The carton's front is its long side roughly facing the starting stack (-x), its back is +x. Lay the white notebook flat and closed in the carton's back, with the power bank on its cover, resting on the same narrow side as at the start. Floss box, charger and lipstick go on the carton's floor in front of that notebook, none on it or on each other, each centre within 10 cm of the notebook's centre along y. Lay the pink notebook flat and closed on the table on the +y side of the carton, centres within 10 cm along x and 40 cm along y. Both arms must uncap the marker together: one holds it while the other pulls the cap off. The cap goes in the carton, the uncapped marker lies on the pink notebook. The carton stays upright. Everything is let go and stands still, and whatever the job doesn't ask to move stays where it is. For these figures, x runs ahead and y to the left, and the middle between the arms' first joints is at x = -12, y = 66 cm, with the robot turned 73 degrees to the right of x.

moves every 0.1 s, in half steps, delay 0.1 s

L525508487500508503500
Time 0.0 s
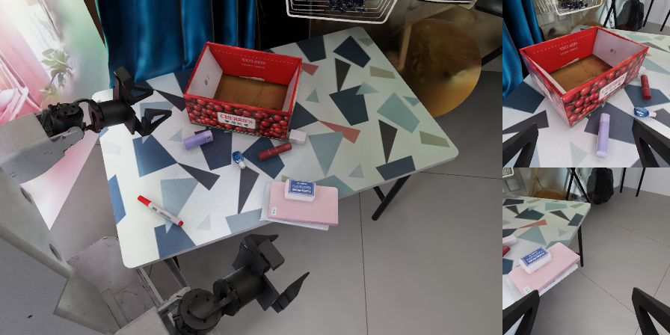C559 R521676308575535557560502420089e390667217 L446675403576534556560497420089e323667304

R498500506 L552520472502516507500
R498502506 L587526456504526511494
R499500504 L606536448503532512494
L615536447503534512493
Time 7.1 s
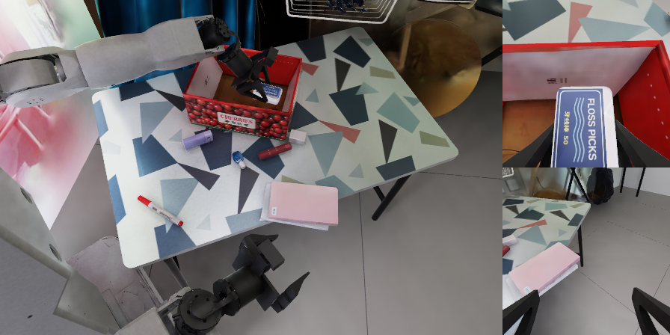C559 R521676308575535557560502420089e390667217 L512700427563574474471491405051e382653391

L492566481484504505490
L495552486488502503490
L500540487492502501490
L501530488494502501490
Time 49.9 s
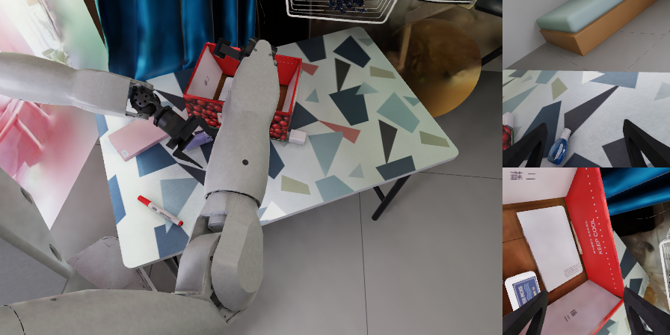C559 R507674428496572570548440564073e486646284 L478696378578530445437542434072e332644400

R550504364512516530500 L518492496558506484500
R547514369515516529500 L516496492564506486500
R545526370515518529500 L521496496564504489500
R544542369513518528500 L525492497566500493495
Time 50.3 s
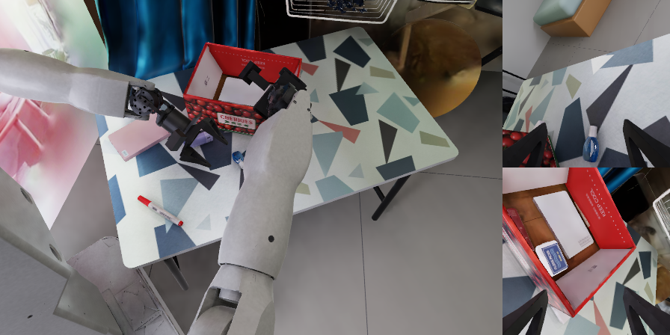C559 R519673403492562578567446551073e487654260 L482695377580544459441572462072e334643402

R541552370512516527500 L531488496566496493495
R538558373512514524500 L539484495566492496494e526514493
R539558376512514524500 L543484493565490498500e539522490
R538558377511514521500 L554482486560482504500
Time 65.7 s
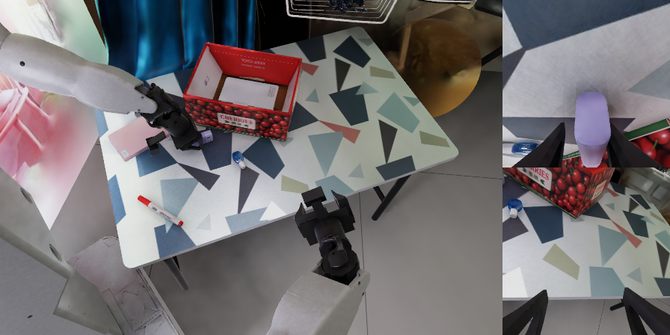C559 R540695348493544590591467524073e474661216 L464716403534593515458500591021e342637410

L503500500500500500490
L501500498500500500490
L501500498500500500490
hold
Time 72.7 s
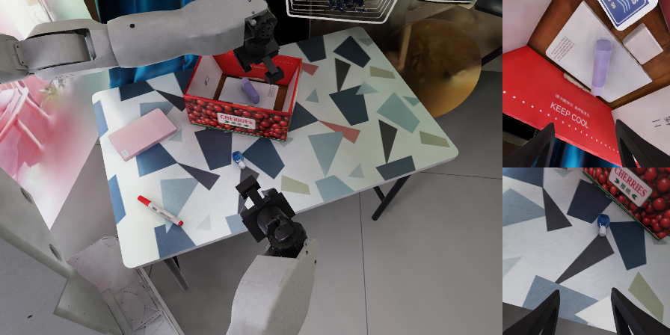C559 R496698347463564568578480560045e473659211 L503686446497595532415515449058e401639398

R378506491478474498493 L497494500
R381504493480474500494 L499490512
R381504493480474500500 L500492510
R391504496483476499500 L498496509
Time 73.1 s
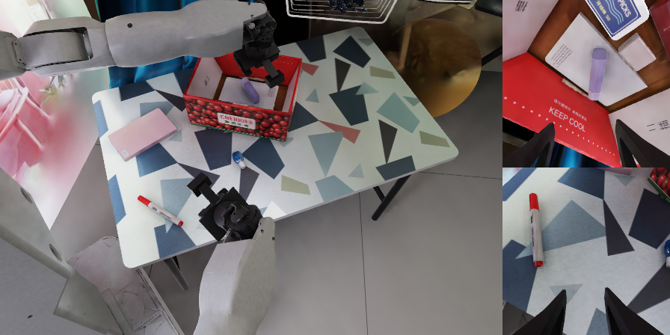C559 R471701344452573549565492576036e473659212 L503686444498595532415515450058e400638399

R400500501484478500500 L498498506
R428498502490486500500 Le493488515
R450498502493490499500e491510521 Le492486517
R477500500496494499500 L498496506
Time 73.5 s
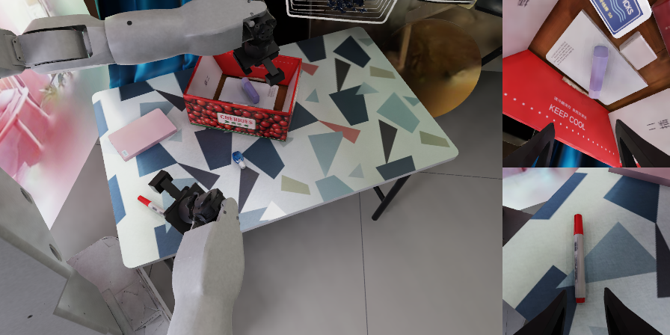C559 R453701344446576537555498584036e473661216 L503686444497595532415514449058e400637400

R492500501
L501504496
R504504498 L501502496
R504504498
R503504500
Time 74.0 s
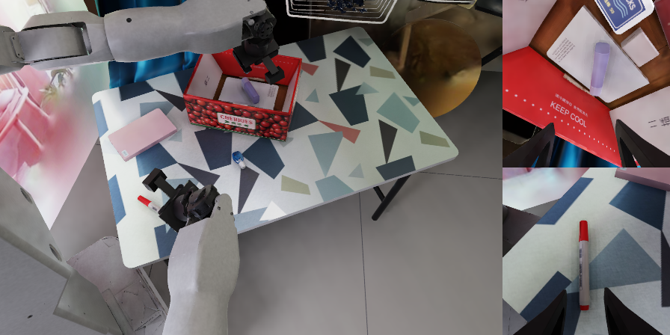C559 R452701344446576536554499584036e472662217 L503685445497595532415515449058e400636401

hold
hold
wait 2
R492520504498500496500
R483540509496500492500
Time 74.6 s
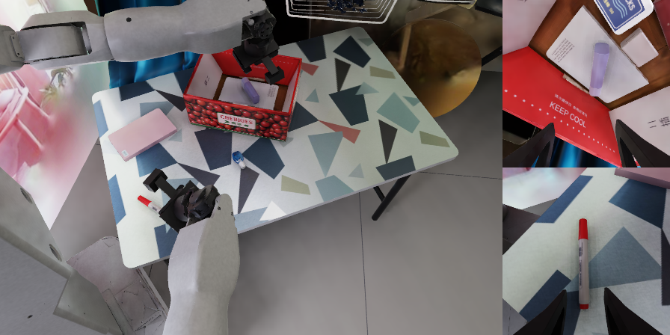C559 R453702344447577535554499584036e472662218 L503685445497595532415515449058e400636401

R473554515495498494500
R471552518497498495500
R479544517
R485534513500500497500
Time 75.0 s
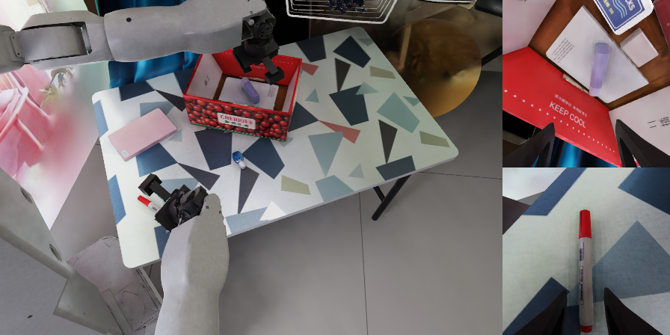C559 R448713347450581532554499584036e470664221 L503685445497595532415515449058e400636401

R487524510
R489518507
R491512505
R494510505
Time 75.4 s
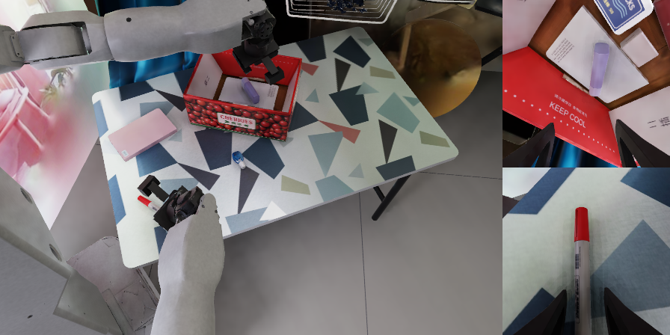C559 R447717348451581532554499584036e468665223 L503685445497595532415515449058e400636401

R495506503
R494504501
R494502501500498500465
R496502502500498500465
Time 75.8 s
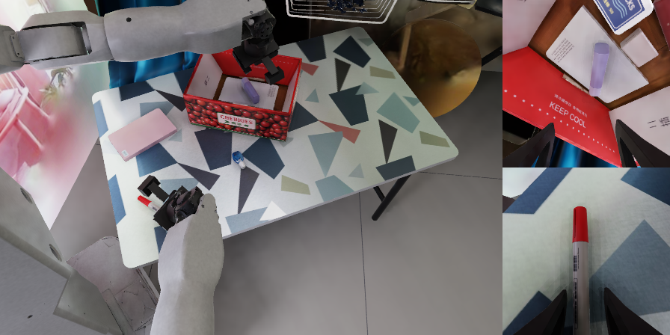C559 R447717348451581532554499584021e468665223 L503685445497595532415515449058e400636401

R496502502500498500479
R497502500500500500487
R496502499500500500487
R498500499500500500487
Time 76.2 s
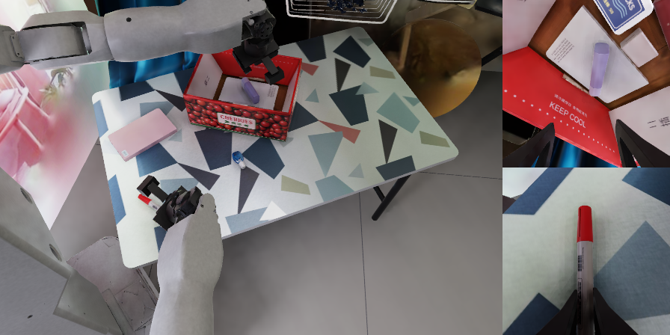C559 R447718349451581532554499584014e468665223 L503685445497595532415515449058e400636401

hold
R503482500
R507464498499500502490
R523436506495504513490
R542416518493510522490
R576414542490518535490
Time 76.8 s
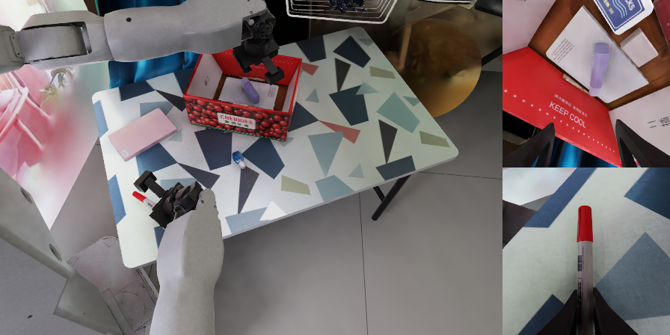C559 R448708349444578529555508583014e470665226 L503685445497595532415515449058e399636401

R590422560486522545490 Le495488513
R593440575483526550490 Le493486515
R589444585484528553490 L498496506
R589450585484530556490 L501496506
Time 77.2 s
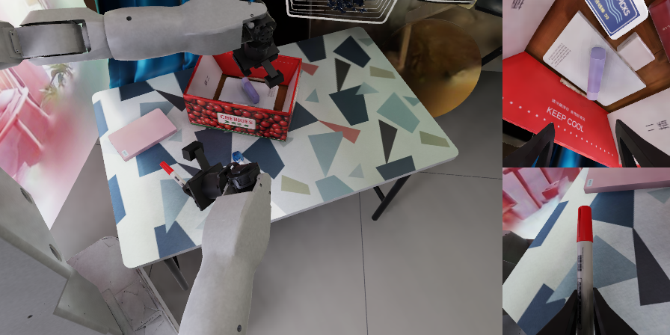C559 R466696360426559533561537571014e474664239 L503686445497595532415515449058e399635403

R592454584484530556490
R593456583484530553490e531476587 L499492479501502486500
R593454585485530552490e538468585 L500476464502502471500
R592456577488526541490 L483462434504508460494e394528522
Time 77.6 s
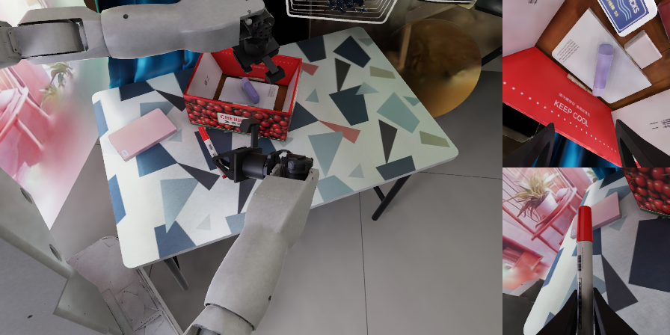C559 R483689375416533544553567552014e477661256 L505681442508594534417525450058e393636404

R584460568491522534490 L470458418509512453494e371534516
R558468553495516526490 L451446403517520455490
R540474544497512520490e526472538 L440446385524528460494e355530504
R520484523499506512490e527478514 L430450375534536473490e368514506
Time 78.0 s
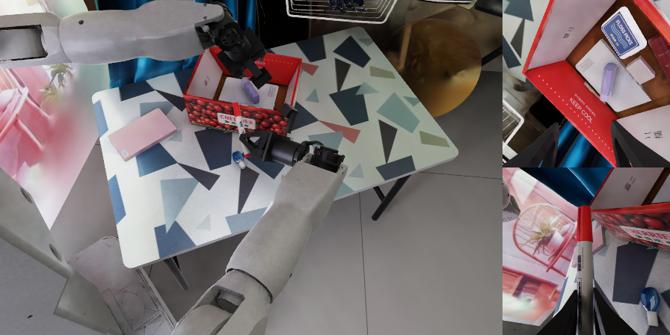C559 R495682387417518553545578543014e482657267 L500670427538583540424553463046e373641406

R515494507 L424456370541540486493e385500511
R518492496 L434480377541536499500
R512498494 L451498388536530506500
R507496498e520488490 L474512419526518505500
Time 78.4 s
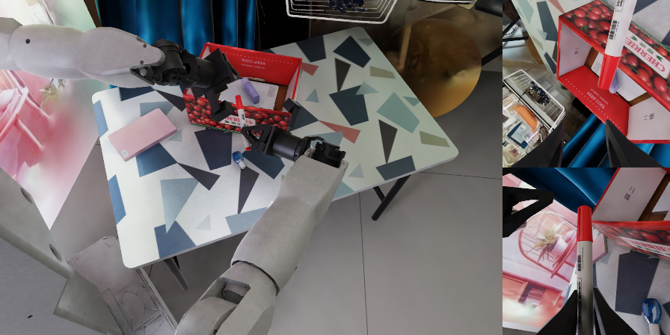C559 R496682388418519553545579542014e485654269 L488663404553568551422562499039e357642407

Re523486490 L490512441518510504500
R508500496 L499508469506504502500
R507494501 L504498488
R499498502 L504498495
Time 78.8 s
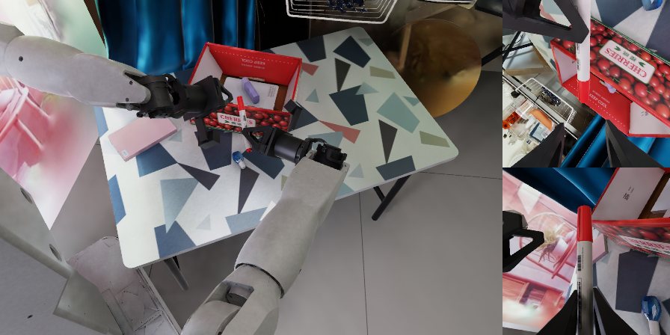C559 R498682387418518554545579541014e486654267 L486665397554565554420560507039e357642407

R494502501 Le499506494
L501502496e501508493
L501506493
L499508492
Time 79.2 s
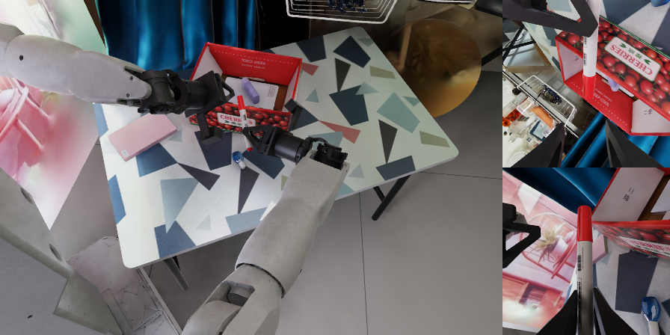C559 R497682387418518554544579541014e487653267 L487663398554564554421561506039e357643407

L497506495
hold
hold
hold
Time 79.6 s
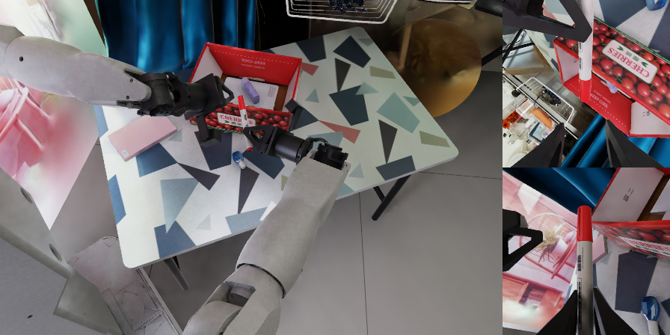C559 R497682387418518554544579541014e487653267 L487665397554565554421561506039e357643406

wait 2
L513516510
L525528520
L530538526
L530540526
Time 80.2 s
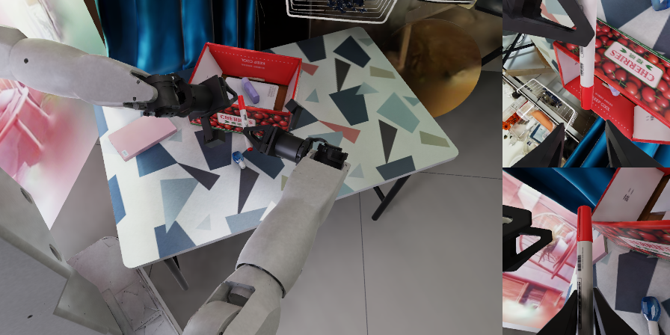C559 R497682387418518554544579541014e487653267 L490669400555565553421561507039e358644405

L527534521
L522526517497502500500
L514516511
L510512510
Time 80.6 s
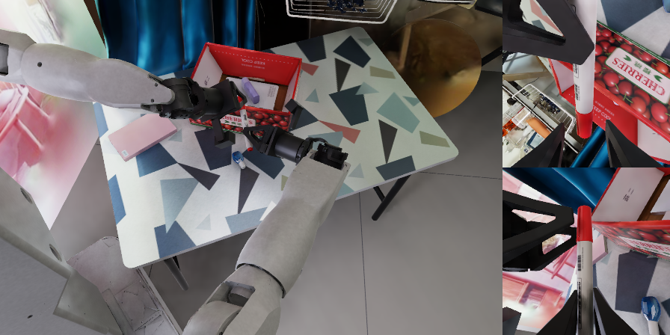C559 R497682387418518554544579541014e487653267 L495675403555566552421561507039e361645404

L508508509
L508506506
L505502504501500498462
L503502502500500500462
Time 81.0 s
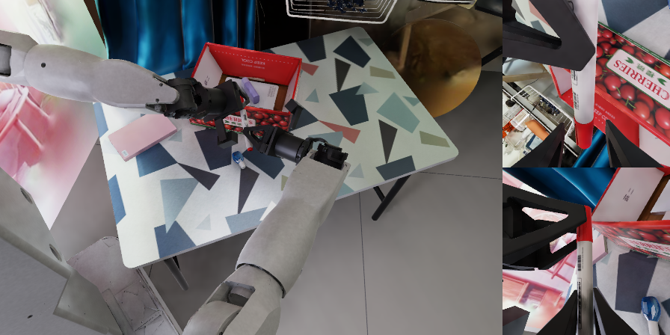C559 R497682387418518554544579541014e487653267 L496676404555565552421561508024e361646403

L502500504500500500476
L503500502500498500486
L502498501500498500486
L502498501501498498486
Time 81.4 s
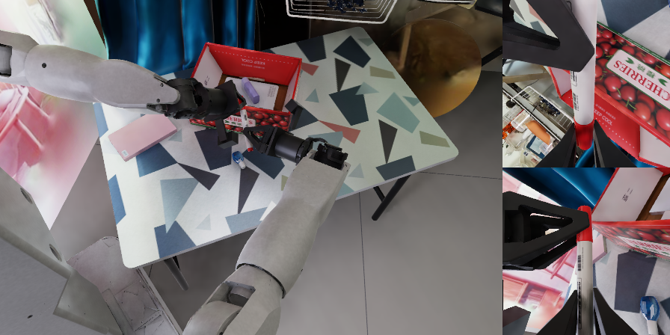C559 R497682387418518554545579541014e487653267 L496676404555565552421560508016e361646403

hold
L500496503
L500496503
hold
R501502496 L500494513
R502504491 L497488523
R501504488 L492484539
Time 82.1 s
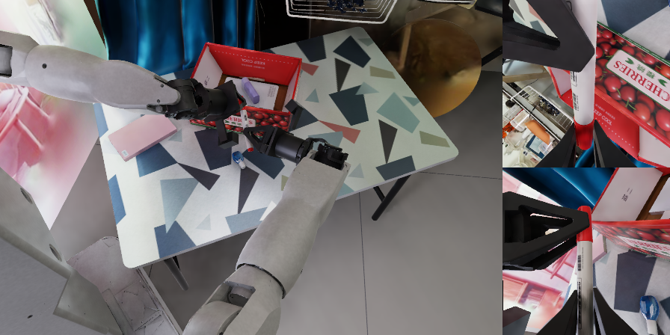C559 R497682387418518554545579541014e487653267 L496676404555565552421560508016e361646404

R504504485e516492482 L488476557
R503508480e520490478 L486470573
R509510472 L484464586
R512510469 L486460596507494498490
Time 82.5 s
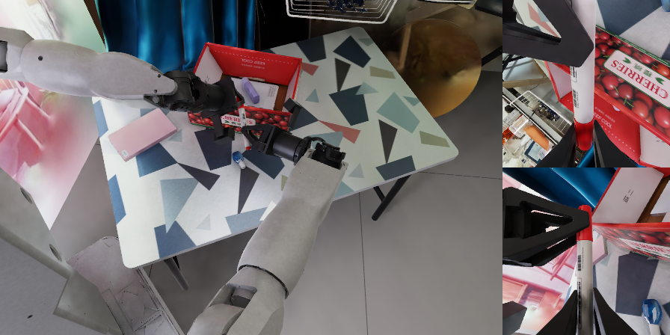C559 R497681387418519555546579542015e489652265 L495674406557568547421560508016e358643406

R509512469 L484462599507492498490
R504512488 L489488540
R498504499e508494496 L494506501
Re508494499 L498510486
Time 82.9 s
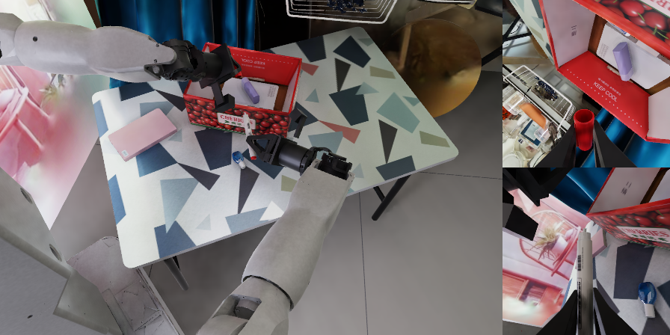C559 R498683383418517554544580542015e490652262 L493668423554564554422562506016e356639409

L499506492
R506502499 L499504494
R508502499 L499504494
R504504498 L501504496
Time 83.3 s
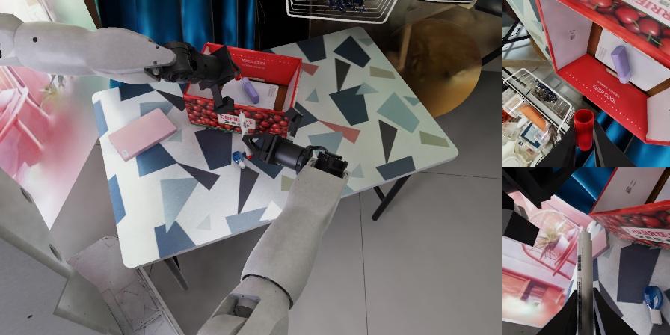C559 R497683383417517553544580542014e490652262 L493668422554564554421561506016e356640409

hold
hold
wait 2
R509514472499498494490
R516528444499498489490
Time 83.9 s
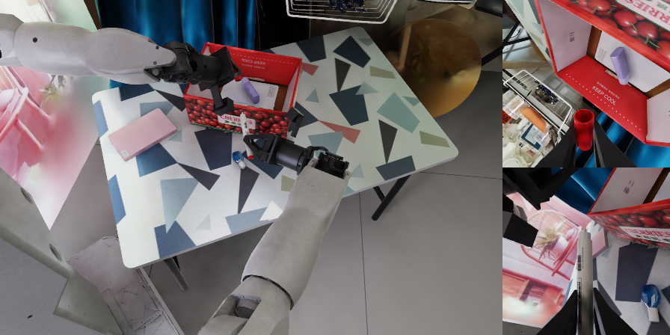C559 R498684382418518554545579542014e491652259 L493669422555565553421561507016e356640409

R524532430498500486490 L498508509494488501490
R520534429497500488490 L496518518490474503490
R508526458498500493490 L498530529482458504490
R500508484e512492481 L500536538476450504490
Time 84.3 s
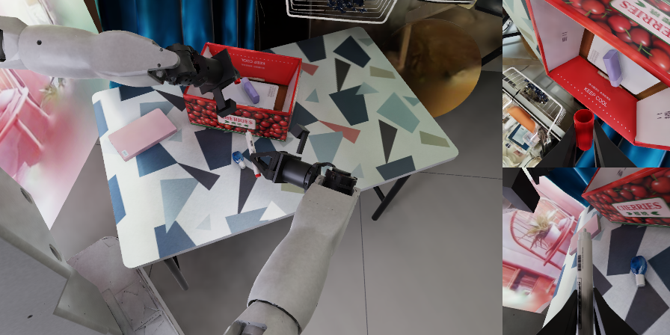C559 R502690370419526553551575541014e493651252 L491674423545570556420559491016e360642407

R496500502e514490495 L502540550469446504490
R495492506 L503542555466448504490
R502494504 L500542558462454506490e560524466
R500496503 L498544557461460508490e559522467
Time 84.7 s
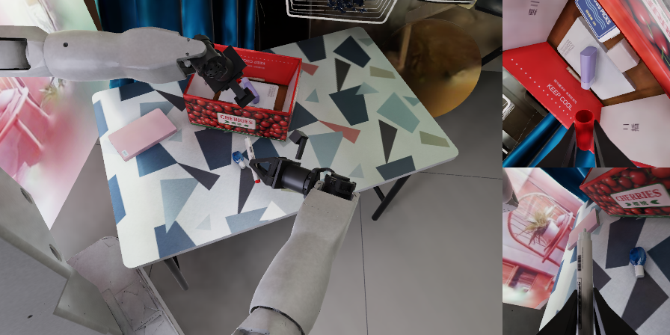C559 R502690370419526553551575541014e494650250 L490683434522584549428548450016e370646402

L502538542466472504490
L499540524472482506490
L499520512485492503490
Re510492497 L502500507
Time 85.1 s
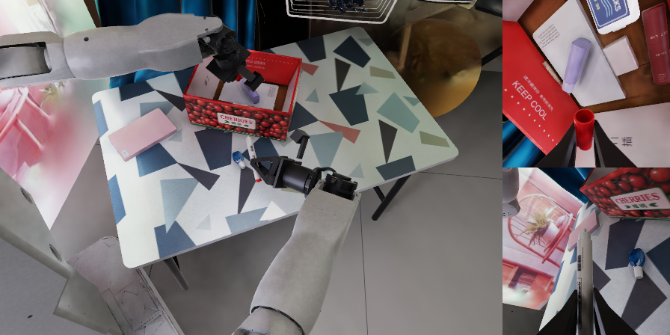C559 R502690370419526553551575541014e495650250 L489691440511593535435533432016e377648399

Re510492497 L505488506
L503490505
R504500498 L503492505
L502494504
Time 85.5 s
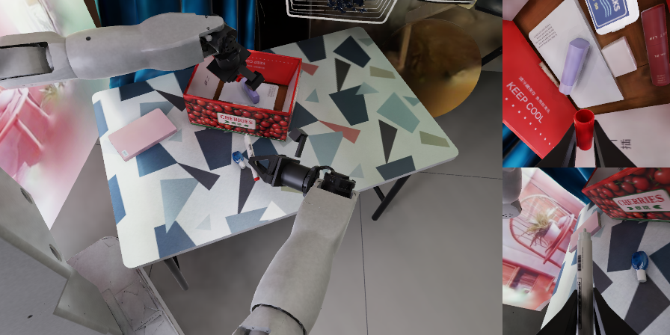C559 R501689371419525553551575542014e495650250 L490690441512593535435534432016e377648399

R498502499 L500496503
hold
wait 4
L494524508494502505490
L489548517487506510490
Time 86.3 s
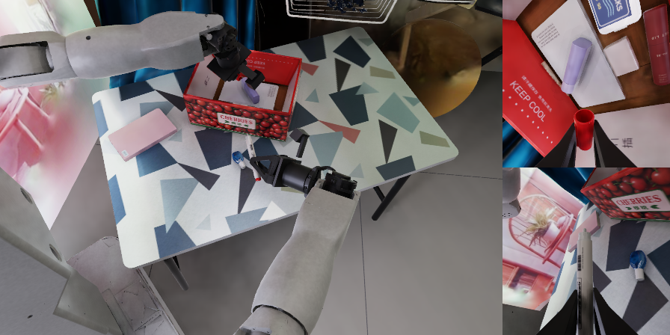C559 R502689371419526553551575542014e495649250 L490690441513593534434533433016e378648399

L486564525482506514490
L483570525483504515490
L487566520485504513490
L493562515485504509490
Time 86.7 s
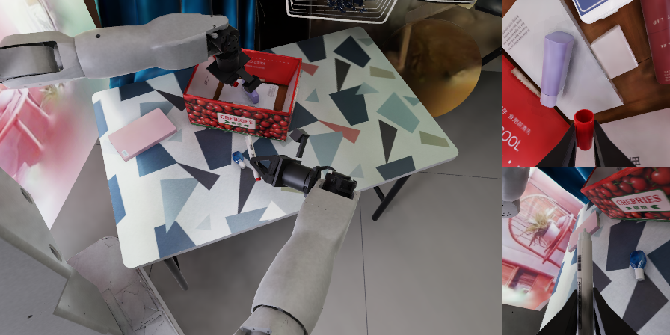C559 R502689371419526553551575542014e495649250 L487703446504597522429519432016e382647398

L495552509488504509490
L496544505492502507490
L499530502495502503490
L500524500
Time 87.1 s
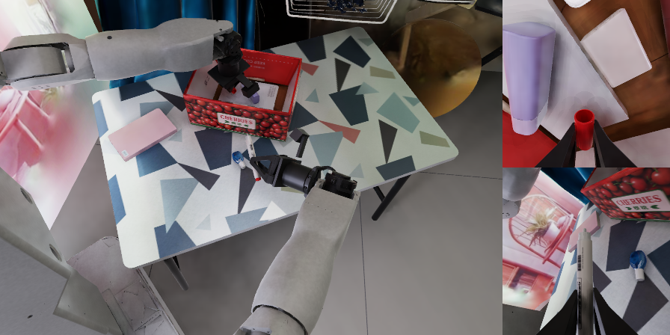C559 R502689371419526553551575542014e495649250 L485711448501599517427512433016e386647397

L501518498496502502490
L500514500
L500508500
L501506498
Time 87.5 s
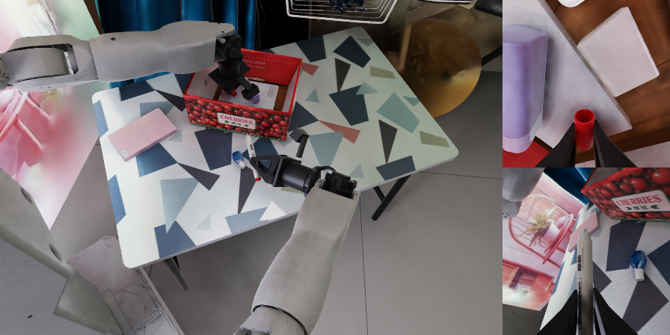C559 R502689371419526553551575542014e495649250 L486713448500599515426510433016e387647396

L500506497499500502515
L500504497499500502515
L501502498500500500514
hold
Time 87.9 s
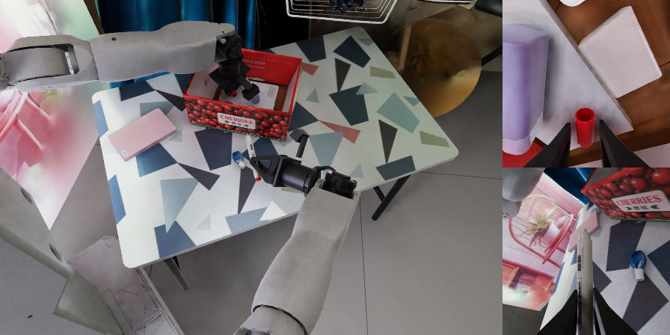C559 R502689371419526553551575542014e495649250 L486714448500599515426510433029e387647396

L500504497
L500504497
hold
hold
hold
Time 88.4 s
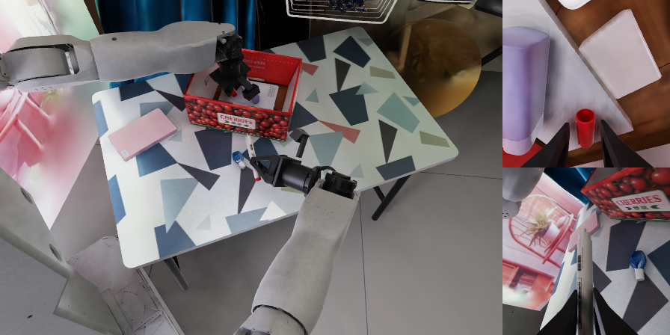C559 R502689371419526553551575542014e495649250 L486714448500599515426510433029e387647396

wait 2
L500482497501496498500
L499462494505492497500
L491440483512480484500
L478430480518470471500
L452420470514472463505
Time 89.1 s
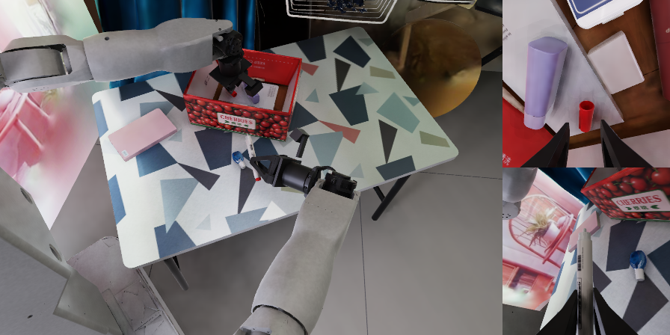C559 R502689371419526553551575542014e496649250 L487702444510597522438523425029e379649396

L434416464511482460505
Re511492496 L426408458508488461519e366538467
Re511490496 L422394454506490459517e372538453
R484500508503492492490 L417384443504492460524e375536443
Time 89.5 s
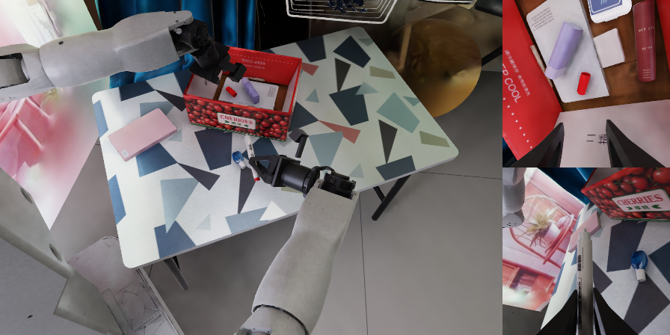C559 R500690370419525552550576542014e496649250 L478687440529591529452540421048e360655392

R465500519507484485490 L410378433502494458516e377534437
R429502536514470475490 L401374425501496463521e378530432
R399500551519460469490 L394370425501496466514e384528427
R374496567524454466490 L390368419499498469520e394524428
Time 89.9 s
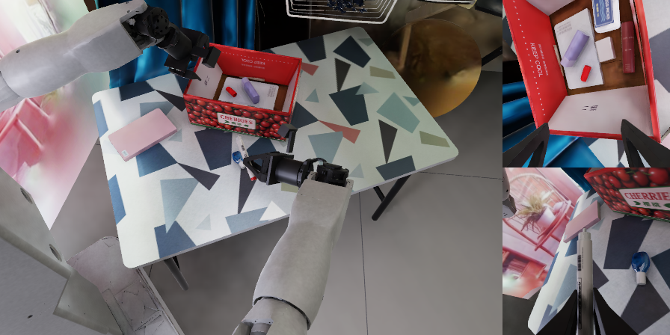C559 R492692374417537541555563555014e497647255 L467669431545584530463549421074e345660384

R368492572525452464490 L390370414498500473514e404522425
R370494569525452464490 L391374409496500476510e415518426
R373496568525452464490 L396382409494502478500e429516429
R373496568525452464490 L413404420494502482500e447514438
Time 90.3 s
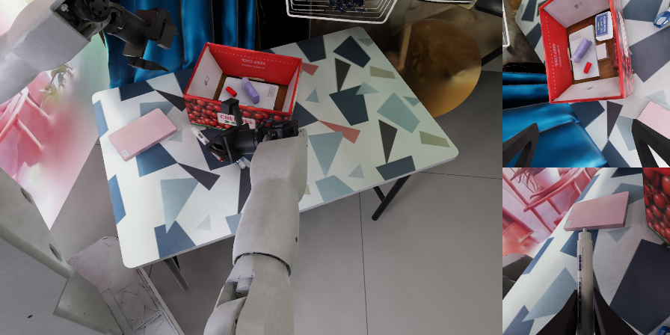C559 R468693386418553521545539580014e496645270 L449647419557576529471552420089e332662375

R373496568527452465490 L432428434494502488500
R370494569527450465490 L457454454493502492500
R370496569527452465490 L471466469493502492500
R380496563525456468490e453480596 L484482488497500495500e506512477
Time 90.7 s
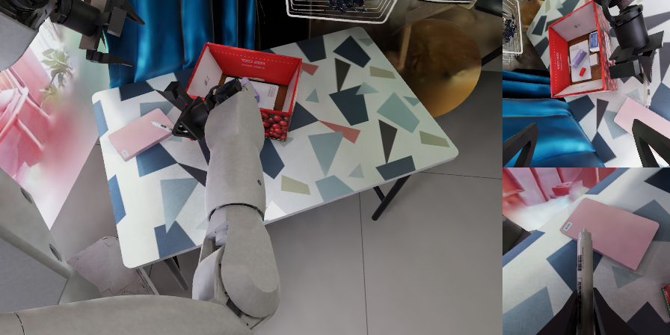C559 R445694398430571506522514597014e490641288 L439634409564573526474552418089e326664368

R390494556522458474490 L493496492e513512480
R415500540515468481490 L501502496
R435504528511476486490
R461526518513480493490
